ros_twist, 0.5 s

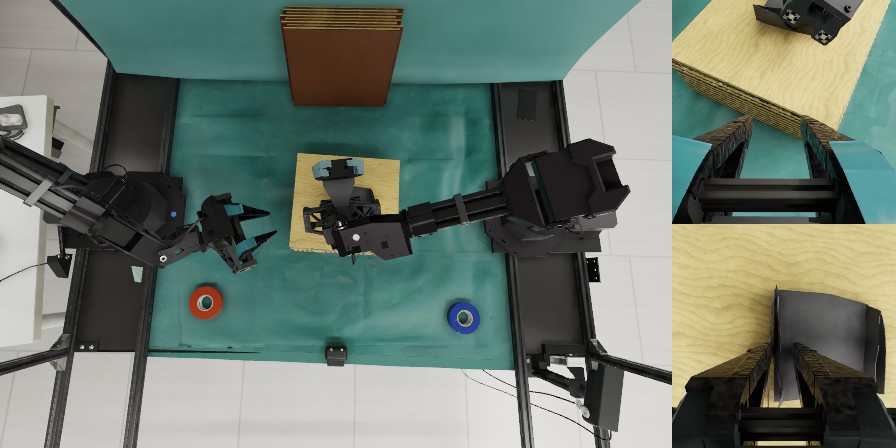R -1 -10 103, 47 0 -88, 11 -99 6, 16. L -46 142 135, 35 -79 -50, -92 -39 -2, 37. Camera -162 16 794, 17 -2 -98, 0 -100 2

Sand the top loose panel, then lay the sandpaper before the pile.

right_twist: {linear: {x: 0.000, y: 0.004, z: 0.019}, angular: {x: 0.01, y: -0.01, z: 0.01}}
right_gripper: {position: 0.000}
left_twist: {linear: {x: 0.000, y: 0.000, z: 0.000}, angular: {x: 0.00, y: 0.00, z: 0.00}}
left_gripper: {position: 0.038}
